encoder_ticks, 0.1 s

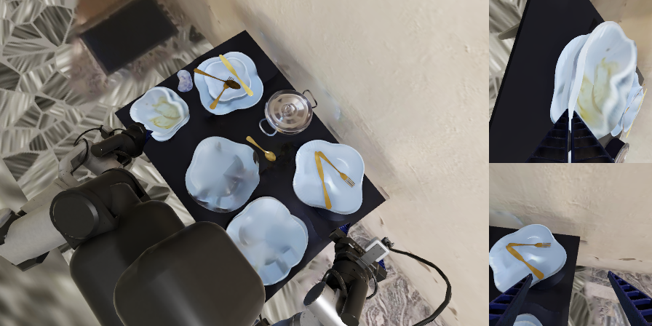R joints -10 -6 -7 -139 -15 88 -92, 433 -217 218, 80 14 -59, 14 -99 -4, 103. L joints 57 25 21 -128 32 33 -17, 136 491 68, 54 34 -77, 69 35 63, 5. Camera 164 -13 1098, 15 19 -97, 78 -62 0
1939,1975,1965,467,1875,3044,998,103,2696,2332,2283,588,2412,2425,1858,5

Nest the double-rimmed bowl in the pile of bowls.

1939,1975,1965,467,1875,3044,998,103,2696,2332,2284,586,2413,2428,1857,0
